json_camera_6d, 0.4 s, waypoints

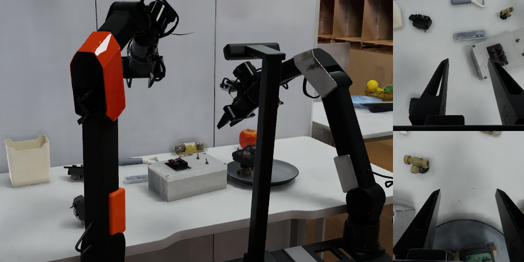R 94 -19 1553, -53 55 65, 71 -15 69, 60. L -140 -116 1203, -17 43 89, 98 -5 21, 43. Camera 528, 0 -96 -26
{"right": {"position": [0.094, -0.019, 1.553], "rotation": [-0.476, -0.823, 0.311, 0.706, -0.146, 0.694], "gripper": 0.060}, "left": {"position": [-0.140, -0.116, 1.203], "rotation": [-0.132, -0.901, 0.413, 0.977, -0.048, 0.208], "gripper": 0.043}}

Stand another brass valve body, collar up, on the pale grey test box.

{"right": {"position": [-0.018, 0.054, 1.531], "rotation": [-0.424, -0.791, 0.441, 0.828, -0.143, 0.542], "gripper": 0.064}, "left": {"position": [-0.140, -0.116, 1.203], "rotation": [-0.133, -0.901, 0.413, 0.977, -0.049, 0.208], "gripper": 0.044}}
